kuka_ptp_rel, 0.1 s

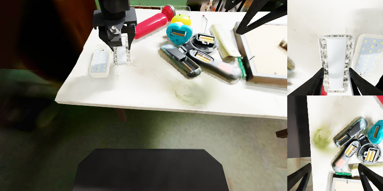R joints -113 49 100 -107 -107 29 77, 479 -154 193, 2 27 -96, 100 -7 0, 84. L joints 108 -22 -110 99 -19 -72 34, 538 96 71, -1 -1 -100, -13 99 -1, 45. Torso joints 280. Base. Camera 218 26 326, 51 0 -86, 0 -100 0

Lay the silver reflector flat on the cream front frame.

R: GRIP(84.6)
L: PTP_REL {A1 0.56, A2 -0.06, A3 -1.67, A4 0.56, A5 -2.57, A6 2.41, A7 2.79}
L: GRIP(38.7)
